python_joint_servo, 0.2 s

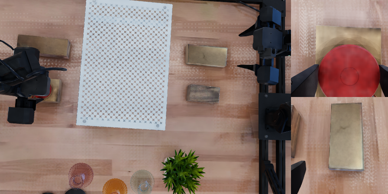R joints -75 67 42 -53 -33 -70, 180 -315 114, 3 58 -81, 100 -4 0, 79. L joints 18 71 34 -33 8 21, 65 222 50, -1 -33 -94, -100 3 -1, 51. Camera -4 1 846, 7 -8 -99, 3 -100 8
right.servo_j([-1.307, 1.173, 0.734, -0.924, -0.582, -1.221])
right.gripper.move(0.079)
left.servo_j([0.322, 1.245, 0.588, -0.581, 0.144, 0.373])
left.gripper.move(0.051)

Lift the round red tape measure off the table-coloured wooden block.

right.gripper.move(0.080)
left.servo_j([0.323, 1.246, 0.589, -0.583, 0.144, 0.376])
left.gripper.move(0.038)
